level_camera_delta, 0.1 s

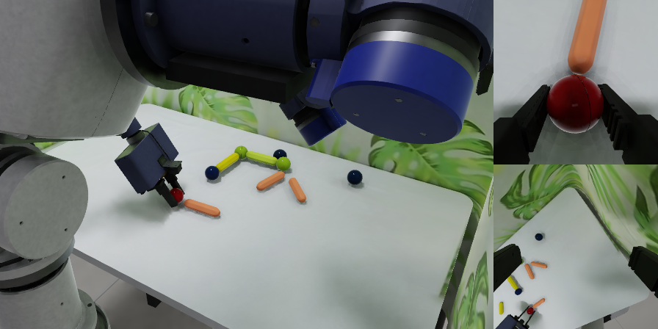R 344 268 729, 16 96 24, 35 18 -92, 82. L -159 601 865, 48 87 -12, -24 -1 -97, 35. Camera 622, 0 52 86, 100 0 0

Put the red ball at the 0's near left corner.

R500500500500500500500 L503500500500499500489
